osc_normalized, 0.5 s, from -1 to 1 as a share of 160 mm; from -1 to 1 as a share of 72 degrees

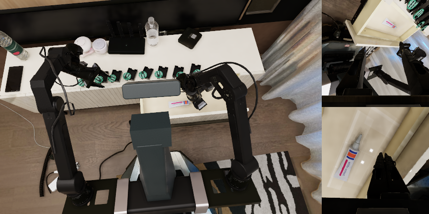R 327 -240 166, 2 -35 -94, -87 -47 15, 0. L 424 211 301, -6 -61 -79, 64 -63 44, 54. Camera 33 -22 1073, 30 -1 -95, -9 -100 -1

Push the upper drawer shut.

[-0.358, -0.201, 0.187, 0.078, 0.040, 0.269, 1.00, 0.081, 0.219, -0.100, 0.208, -0.179, -0.074, -0.12]
